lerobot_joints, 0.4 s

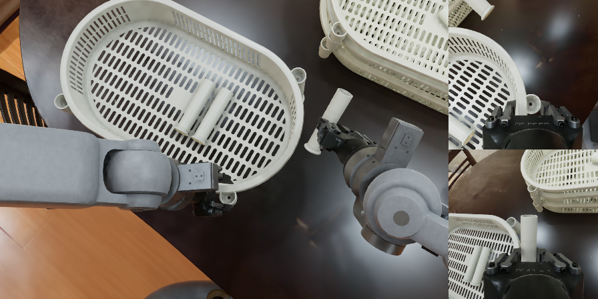R joints 8 21 -58 132 137 -2 60, 453 -180 254, 59 18 -79, -18 -92 -34, 27. L joints -37 -54 101 -120 -82 30 0, 332 -19 158, 8 -46 -88, -100 -9 -4, 41. Camera 171 -17 1194, 23 1 -97, 6 -100 0
{"right_j1.pos": 8.4, "right_j2.pos": 20.5, "right_j3.pos": -58.3, "right_j4.pos": 132.1, "right_j5.pos": 136.6, "right_j6.pos": -2.2, "right_j7.pos": 59.6, "right_grip.pos": 26, "left_j1.pos": -36.6, "left_j2.pos": -53.5, "left_j3.pos": 100.9, "left_j4.pos": -120.2, "left_j5.pos": -81.8, "left_j6.pos": 30.2, "left_j7.pos": -0.2, "left_grip.pos": 41}

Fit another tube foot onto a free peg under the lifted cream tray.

{"right_j1.pos": -1.1, "right_j2.pos": 9.7, "right_j3.pos": -67.1, "right_j4.pos": 136.0, "right_j5.pos": 112.2, "right_j6.pos": -1.2, "right_j7.pos": 43.2, "right_grip.pos": 0, "left_j1.pos": -38.3, "left_j2.pos": -61.7, "left_j3.pos": 99.3, "left_j4.pos": -119.0, "left_j5.pos": -98.6, "left_j6.pos": 30.3, "left_j7.pos": -12.0, "left_grip.pos": 0}
